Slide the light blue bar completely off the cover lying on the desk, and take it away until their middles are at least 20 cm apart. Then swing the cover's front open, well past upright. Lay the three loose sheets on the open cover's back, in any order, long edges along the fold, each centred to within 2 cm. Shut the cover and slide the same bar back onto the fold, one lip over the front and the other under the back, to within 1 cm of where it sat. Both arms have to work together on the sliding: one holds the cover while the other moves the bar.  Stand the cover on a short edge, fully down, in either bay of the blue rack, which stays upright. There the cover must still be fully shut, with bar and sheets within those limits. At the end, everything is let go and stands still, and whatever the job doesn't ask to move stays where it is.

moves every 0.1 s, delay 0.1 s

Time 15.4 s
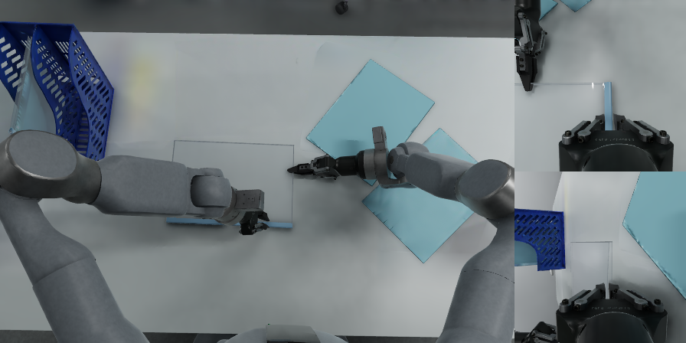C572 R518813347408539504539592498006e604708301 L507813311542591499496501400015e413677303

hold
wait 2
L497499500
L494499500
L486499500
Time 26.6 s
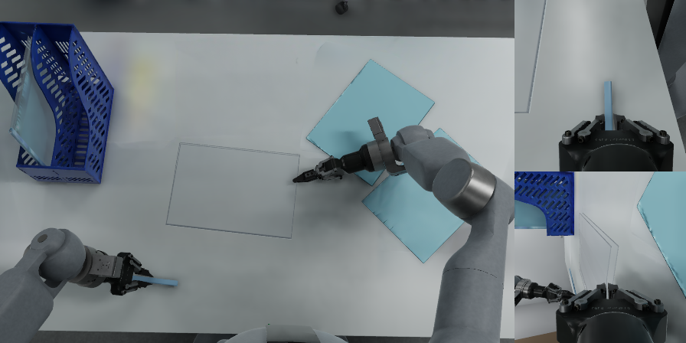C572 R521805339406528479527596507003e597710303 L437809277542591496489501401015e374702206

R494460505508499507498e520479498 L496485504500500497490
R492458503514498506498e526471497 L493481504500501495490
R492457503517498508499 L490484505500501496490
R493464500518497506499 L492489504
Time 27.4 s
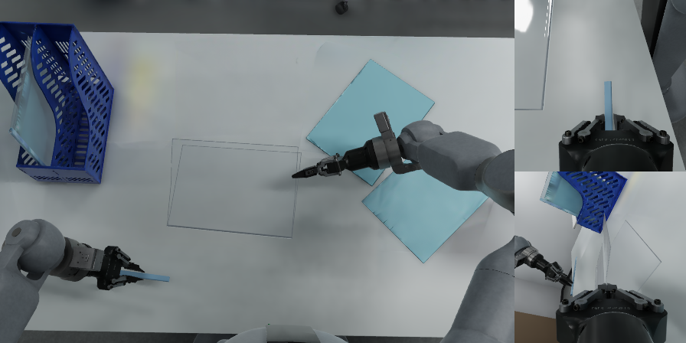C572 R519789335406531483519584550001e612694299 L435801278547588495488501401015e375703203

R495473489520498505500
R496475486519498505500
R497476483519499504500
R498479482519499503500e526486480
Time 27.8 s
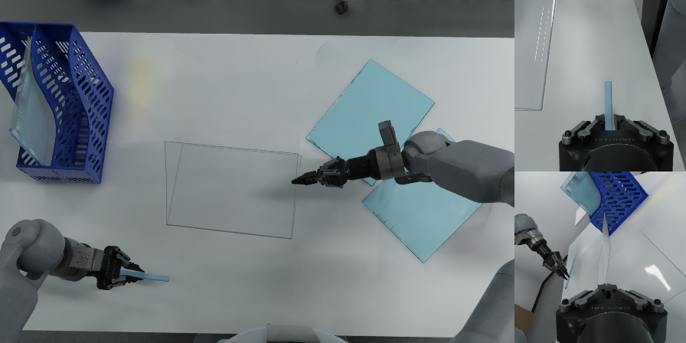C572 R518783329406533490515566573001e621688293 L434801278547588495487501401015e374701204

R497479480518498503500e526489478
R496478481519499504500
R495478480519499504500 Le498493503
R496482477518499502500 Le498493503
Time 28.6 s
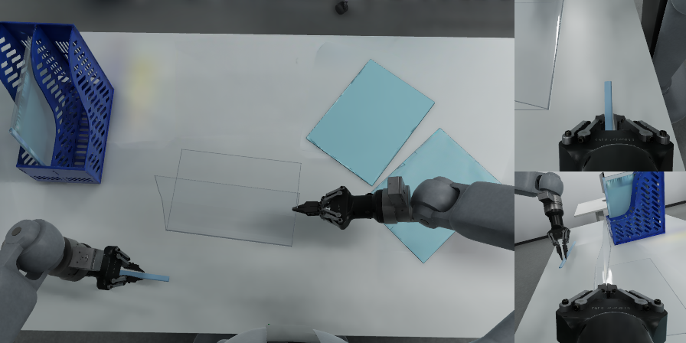C572 R518777310407535508512511599001e637682276 L434801278547588495487501401015e374700204

R495491474518500502500
R495493473517500501500
R495495473517500500500e518516470
R495497472517500500500e518519469
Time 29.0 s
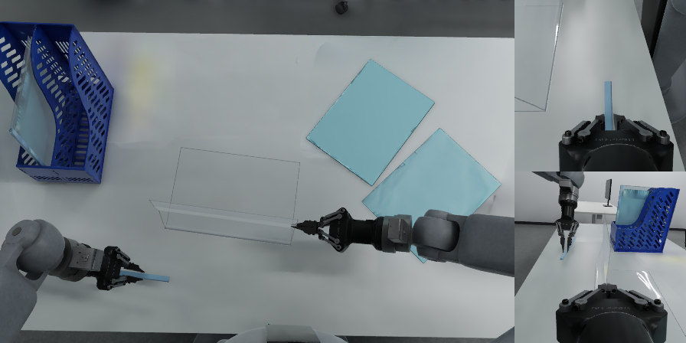C572 R517776301407533515511486598001e642684269 L434801278547588495487501401015e374700204

R496502473510500500514
R496507472503500500506
R498507476501500500512 Le499495502
R498503478500500501509e506511485 Le499494502
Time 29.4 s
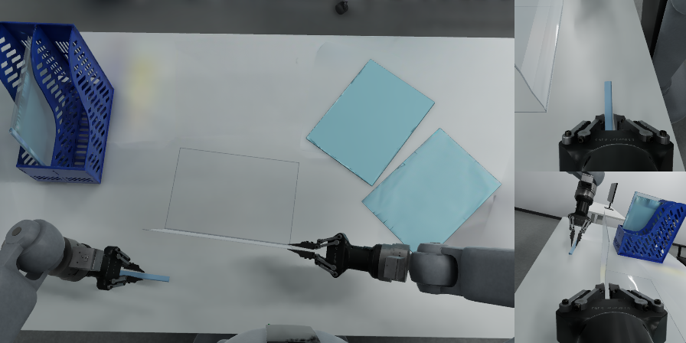C572 R515779290407532519511475596008e646690261 L435801278547588495488501401015e373699205

R507500486499500501521e510506477
R513498491499500501516
R514497496501501500509
R512498497
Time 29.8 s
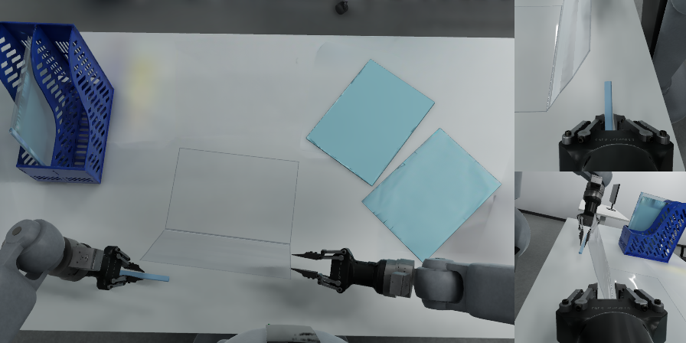C572 R520781284407532519511476596029e649691254 L434801278547588495487501401015e373698205

R509496498500500501507
R508495500500500501507
R508497502500500500505
R506497502
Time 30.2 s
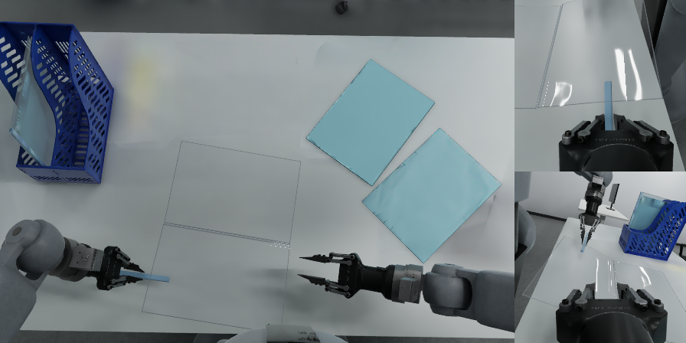C572 R523780282407532519512476596035e651690248 L434801278547588495487501401015e373698205

R506498502e504501487
R506498502e504501486
R506497503
R504497502
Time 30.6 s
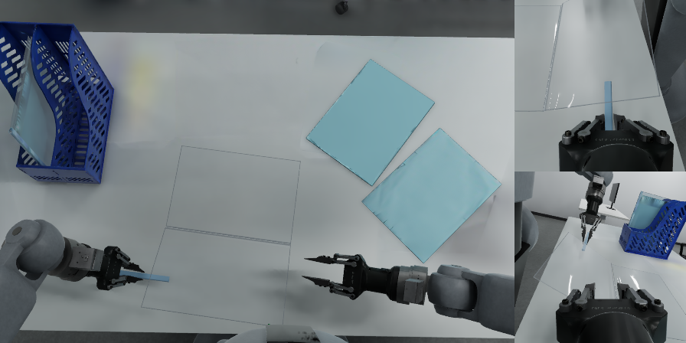C572 R525781282407532519512477597035e652691245 L434801278547588495487501401015e373698205

R502497503
R501497503
R501497503
R501497503
R500497503
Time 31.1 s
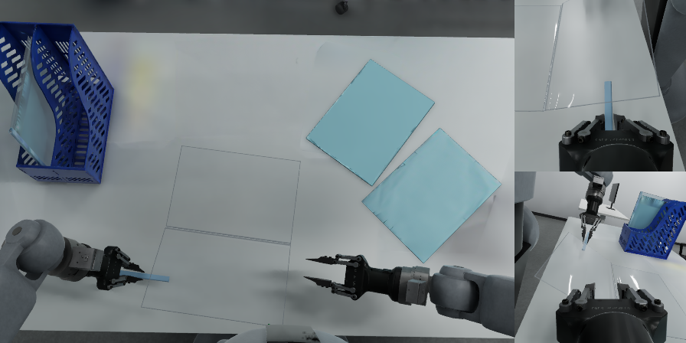C572 R525780282407532519511476597035e652690244 L434801278547588495487501401015e373698205

R500498504
R500498503
hold
hold
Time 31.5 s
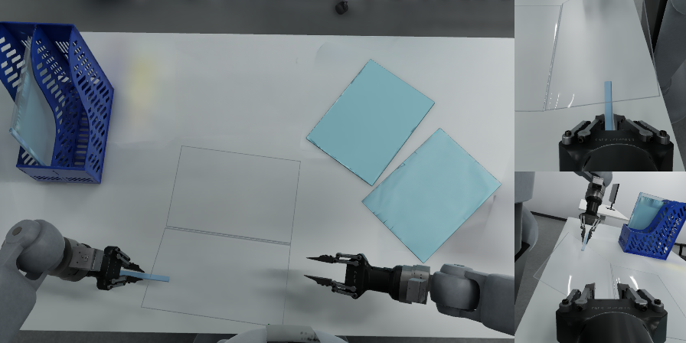C572 R526780282407531519512476596035e652690243 L434801278547588495487501401015e373698205

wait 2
R505501502498502498500
R510503505497504495500
R518506509494507492500
R523507511491510489500
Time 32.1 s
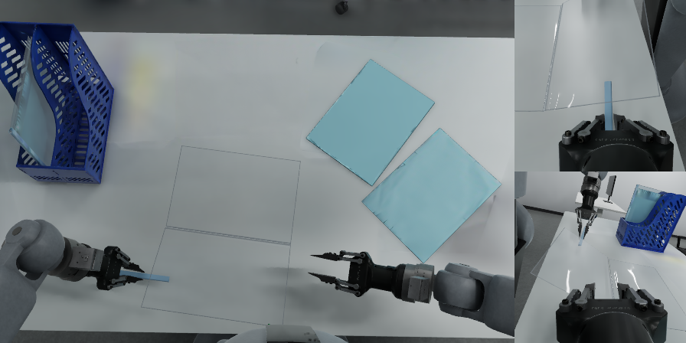C572 R532783285412542523517482597035e653689235 L434801278547588495487501401015e373698205

R525506513491511488500
R524504513491511489500
R524504514492511489500
R524504514492511489500
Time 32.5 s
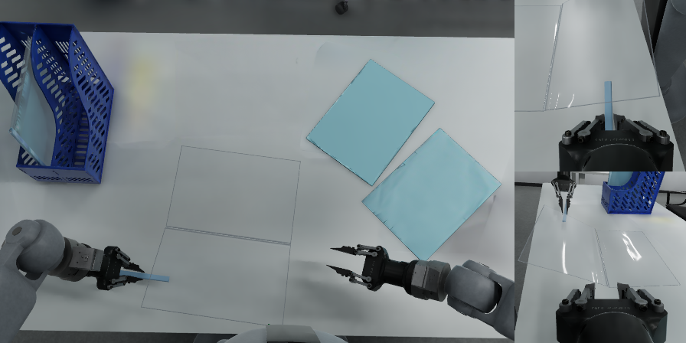C572 R542786290424558529529491595035e654687224 L434801278547588495487501401015e373698205

R524505514491511488500
R525505514491510488500
R524504513492510489500
R525505514492510488500
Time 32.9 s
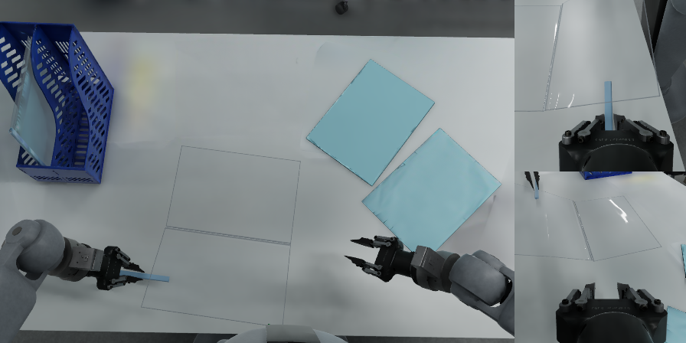C572 R553789295441575530544498590035e654688220 L434801278547588495487501401015e373698205

R525506514491510488500
R524506515492510488500
R525507514492510487500
R526507514491510487500
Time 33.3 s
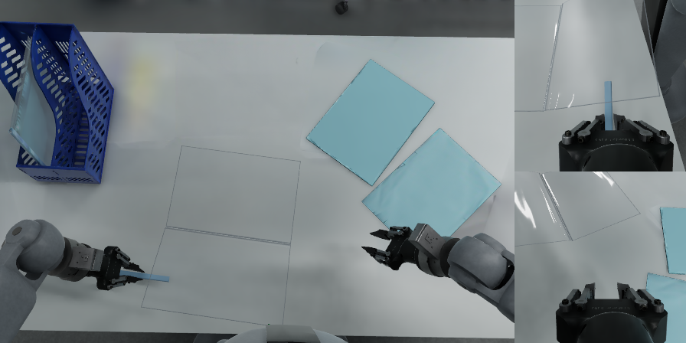C572 R564792300460588527558502581035e654685227 L434801278547588495487501401015e373698205

R527507515491510488500
R528508516492509487500e489457557
R531511515492508487500
R530513514493507488500
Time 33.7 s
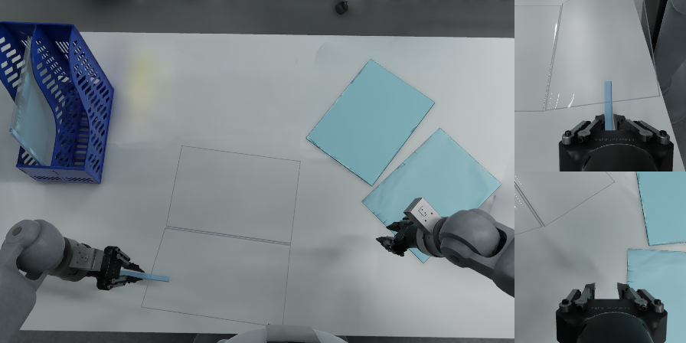C572 R574795305478596519570502572035e651676243 L434801278547588495487501401015e373698205

R518510508496505493500e487479531
R512513503498501496500e489485523
R511517502
R510518502
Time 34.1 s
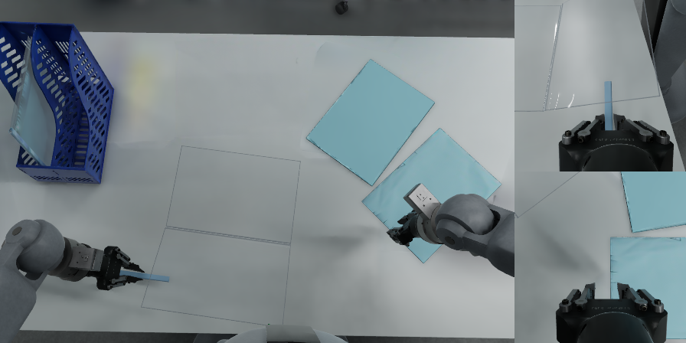C572 R580800309485597516573500569035e647669255 L434801278547588495487501401015e373698205

R508515499e490490519
R507512500e487485521
R507507500
R505506500
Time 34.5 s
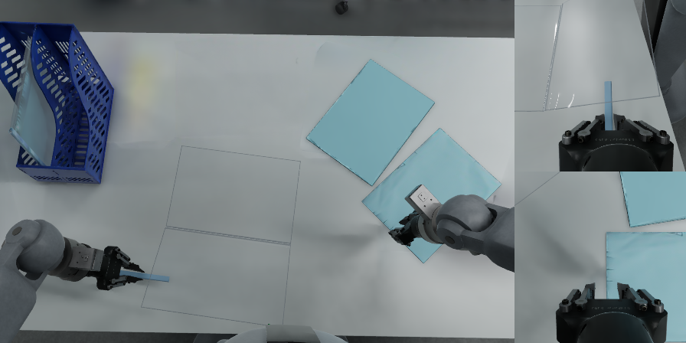C572 R582805309485598516573500569035e643666261 L434801278547588495487501401015e373698205

R504506500e489489516
R504508499e486486519
R506507499
R505507499
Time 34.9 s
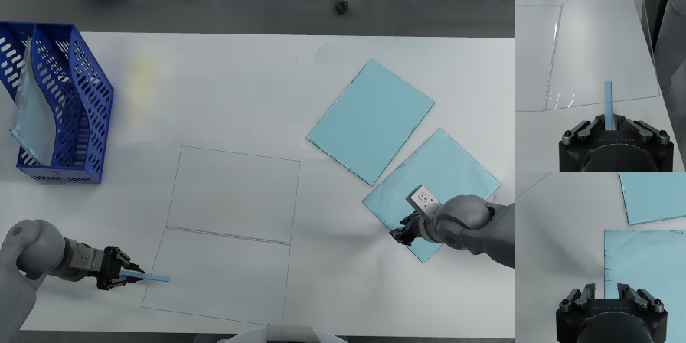C572 R583807309485598516573500568035e640662266 L434801278547588495487501401015e373698205

R504507499e491495512
R503505499e491494511
R504502498
R502501499
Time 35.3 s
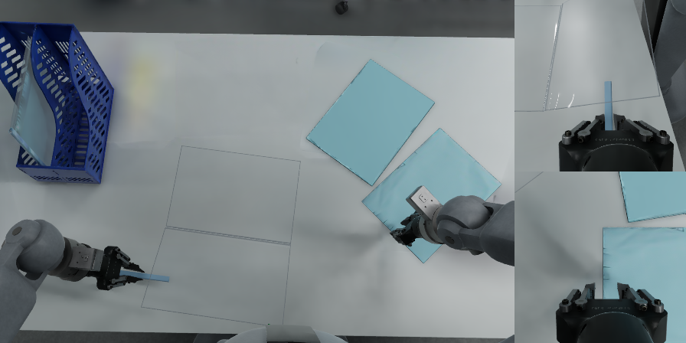C572 R583808309485598516573500569035e638662268 L434801278547588495487501401015e373698205

hold
hold
R501505500
R501509500
R501510500
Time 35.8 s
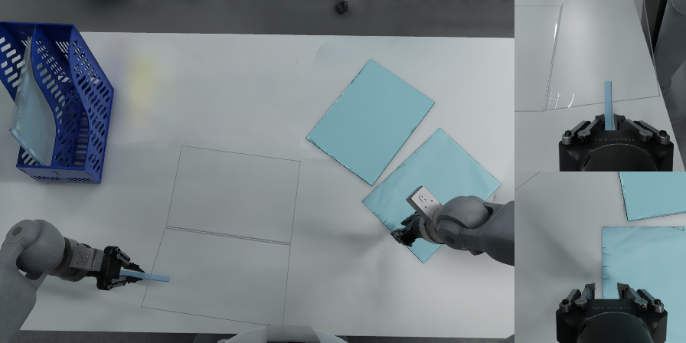C572 R584810309485598515573500568035e638662269 L434801278547588495487501401015e373698205

R500508500e493501511
R500507500e493500511
R502507499
R502508498
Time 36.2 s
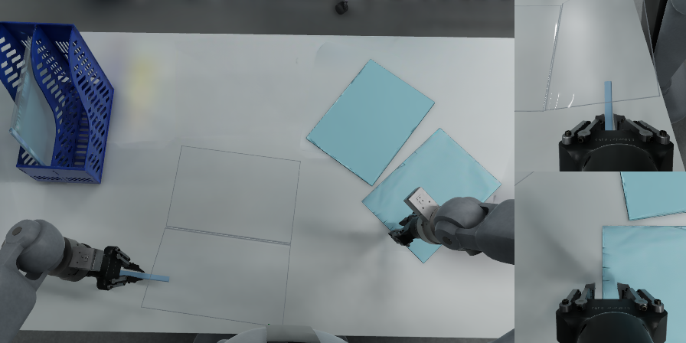C572 R583813309485598516573500569035e636663272 L434801278547588495487501401015e373698205

R501505499499500499488
R500503500499500499488
R500501501500500500480
R501502499500500500486
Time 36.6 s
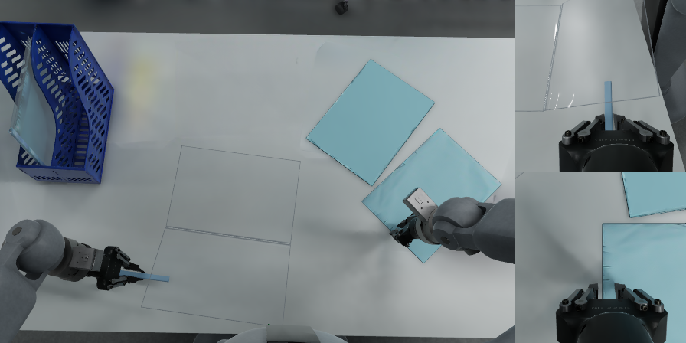C572 R583814309486598515573500568020e635664274 L434801278547588495487501401015e373698205

R500502499500500500480
R501502499500500500486
R501502500500500500492
R501501500500500500492
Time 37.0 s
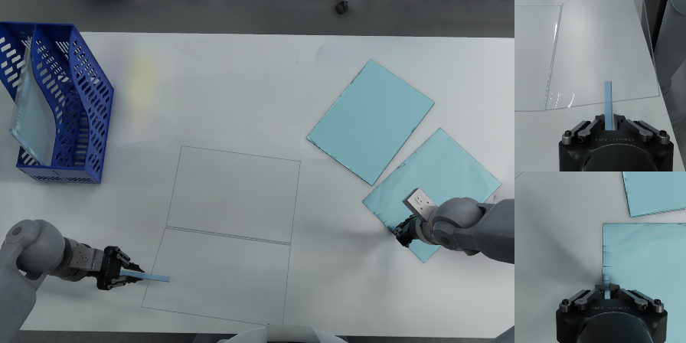C572 R584814309486598515573500568009e636664274 L434801278547588495487501401015e373698205

R500501499500500500492
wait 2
R498496500
R496493501500501500492
R489484504499503501492
R483477506499505502492
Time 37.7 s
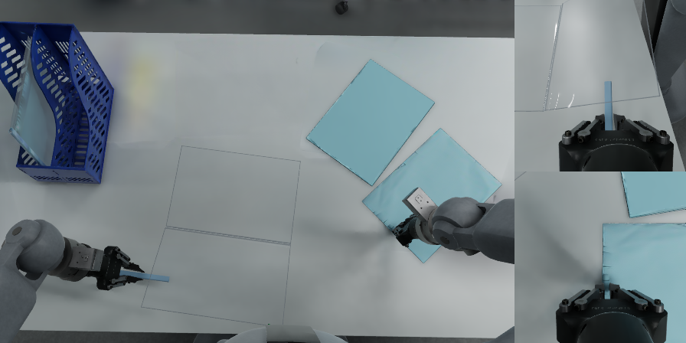C572 R582812309486598514575501567009e636663273 L434801278547588495487501401015e373698205

R472471511500508504492
R465469511499511505492
R463473512499511506492
R465479511499510506492
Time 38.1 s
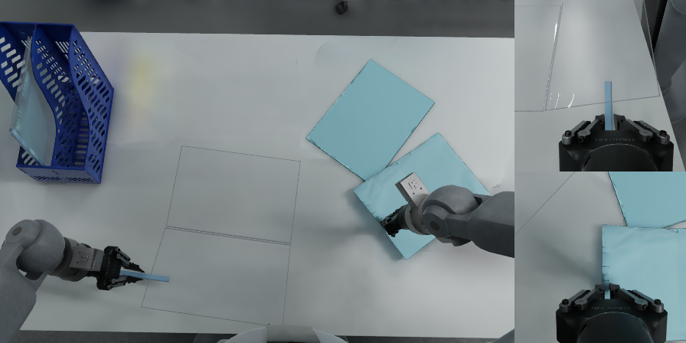C572 R570801314481597515584508554009e635660273 L434801278547588495487501401015e373698205

R471484509499509504492e490493510
R470488508499510505492e489496513
R467490509499512505492
R473493507499509504492
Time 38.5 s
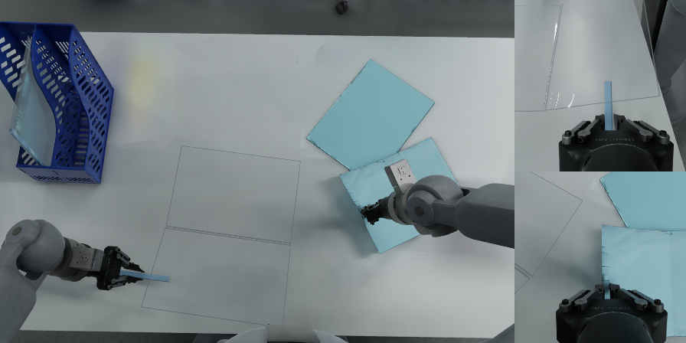C572 R558796318477596517591515538009e632659276 L434801278547588495487501401015e373698205

R471495506498509505492
R467497509498513506492
R475498508499509504492e496513510
R475500507498509504492e497516510
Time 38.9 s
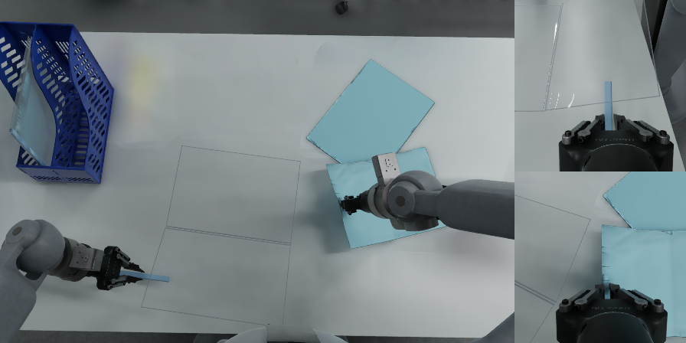C572 R546794322473594519595523522009e628662282 L434801278547588495487501401015e373698205

R469500509498514506492
R476499508499509505492
R475500506498509505492
R469500510498514506492
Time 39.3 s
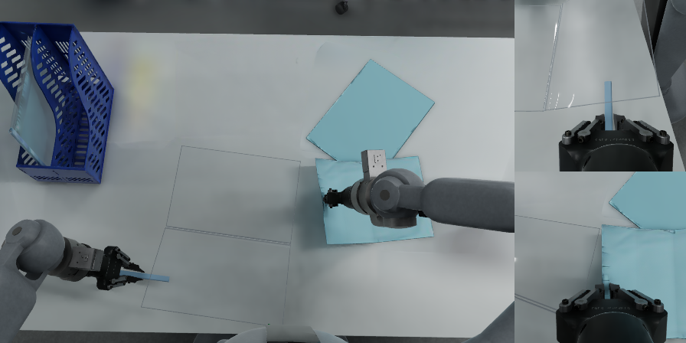C572 R537794325470593521595530506009e627668285 L434801278547588495487501401015e373698205

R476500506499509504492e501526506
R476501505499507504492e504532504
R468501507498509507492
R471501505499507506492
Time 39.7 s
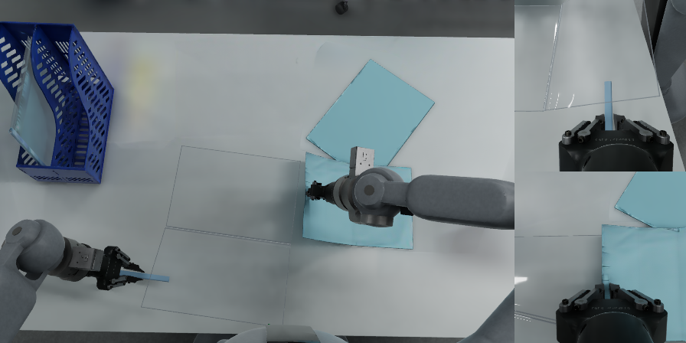C572 R524794328465590525592538491009e625679289 L434801278547588495487501401015e373698205

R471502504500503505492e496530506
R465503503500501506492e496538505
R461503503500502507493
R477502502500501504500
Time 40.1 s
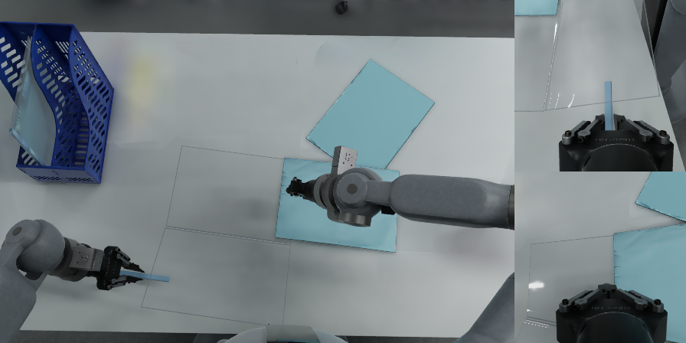C572 R512795330459587527589545488000e623689292 L434801278547588495487501401015e373698205

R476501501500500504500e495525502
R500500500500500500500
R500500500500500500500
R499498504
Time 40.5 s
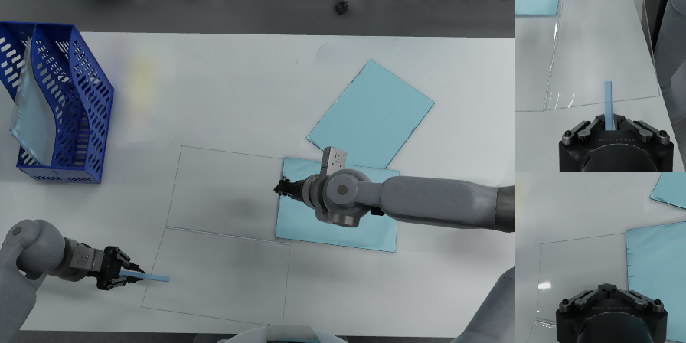C572 R510796330459587527588546488000e622694292 L434801278547588495487501401015e373698205

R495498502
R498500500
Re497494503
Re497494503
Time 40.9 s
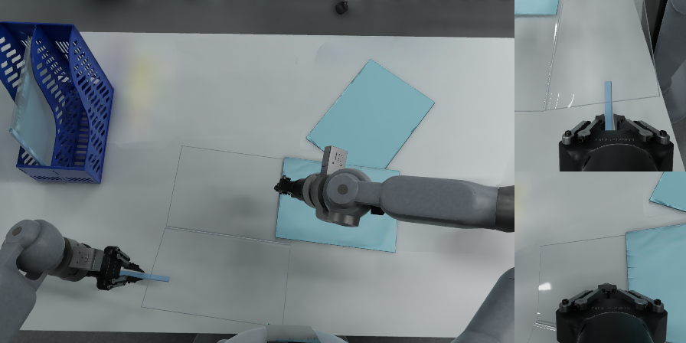C572 R509795331458587527588546489000e622694292 L434801278547588495487501401015e373698205

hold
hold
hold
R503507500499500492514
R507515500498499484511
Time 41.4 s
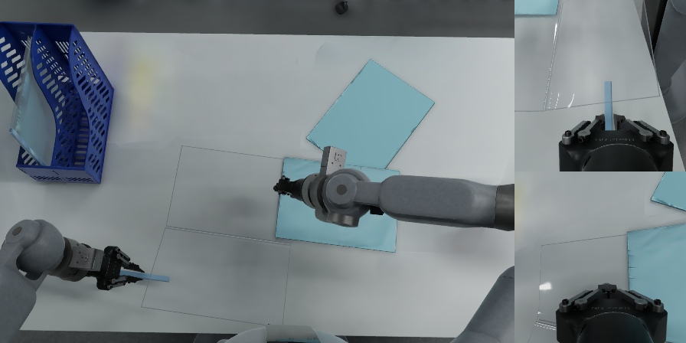C572 R510797330463589527590542488002e619694295 L434801278547588495487501401015e373698205

R505516501498498482518e470512519
R506517501498499482512e470521515
R502517498498499483518
R503517499498498482513
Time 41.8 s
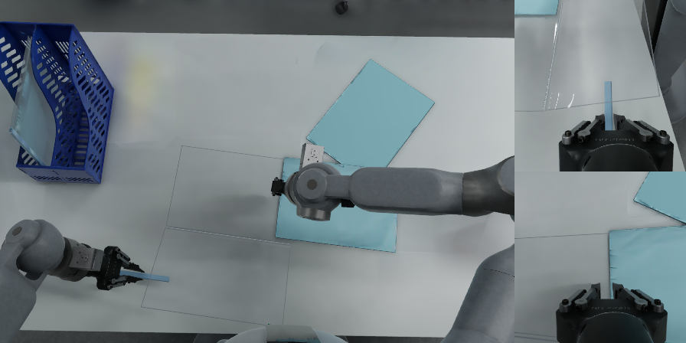C572 R513804330488597523598515489024e607698301 L434801278547588495487501401015e373698205

R503517501499499487512e474523508
R502515503500500493506e489528499
R500514497498501497500
R499508499499500498500
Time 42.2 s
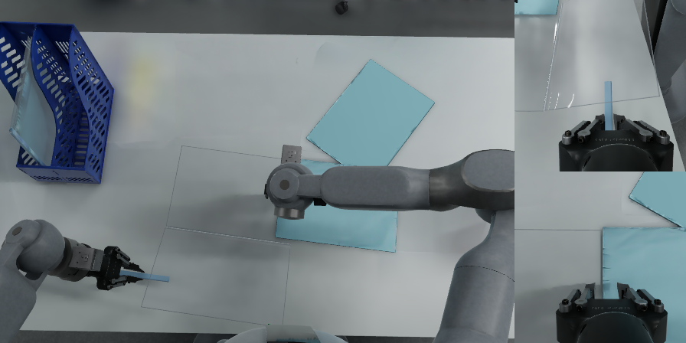C572 R515810330501598521599501489035e599704304 L434801278547588495487501401015e373698205

R499506500
R500507499e501514496
R500508499e502516495
R500508498
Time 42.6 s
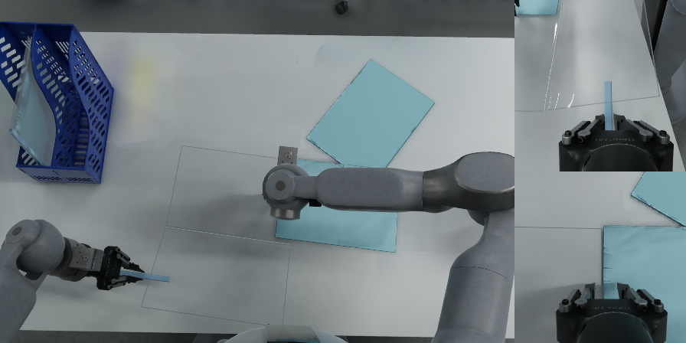C572 R514812330502598521599500489035e598707304 L434801278547588495487501401015e373698205

R501505500
R501504500
R500503500500500500488
R501503500500500500488
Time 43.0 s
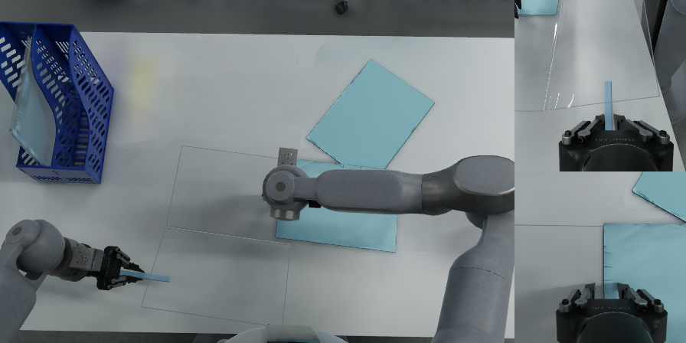C572 R514813330502598521599500489032e598709304 L434801278547588495487501401015e373698205

R501502500500499500480
R500502500500499500486
R500503500500500500480e501506498
R501503500500500500486e501507498
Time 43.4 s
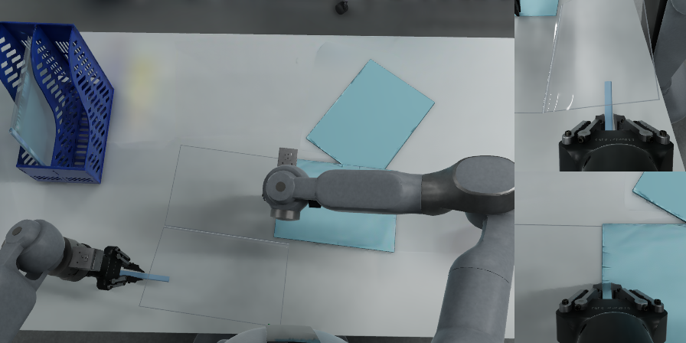C572 R514814331502598521599500489009e598709303 L434801278547588495487501401015e373698205

R501502498499500500492
R501501499499500500492
R501501499500500500492
R501501499
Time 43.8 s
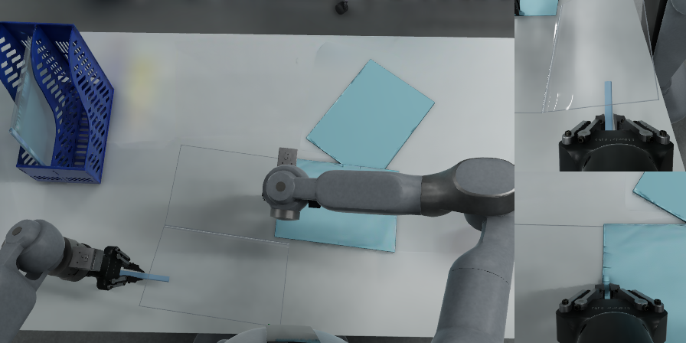C572 R514814331502598521599501489009e599710303 L434801278547588495487501401015e373698205

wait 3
R499497499500500501492
R498493500500500503492
R491485502501501508492
R486478504501501512492
R478475505502501515492
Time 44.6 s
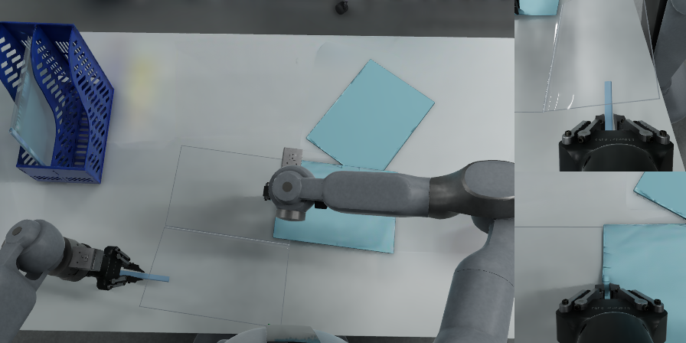C572 R512810330492597521599510488009e603711301 L434801278547588495487501401015e373698205

R471476505503501517492e520513486
R466479504503500518492e516520484
R465484501501500518492
R477488502501500512492
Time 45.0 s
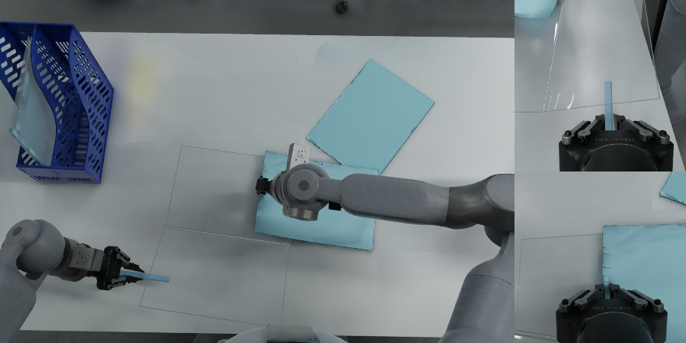C572 R499802332469592525593535488009e609715296 L434801278547588495487501401015e373698205

R476493503501500510492
R467494504502500512492
R466496504502501511492e493522494
R466497504501500511492e490524493
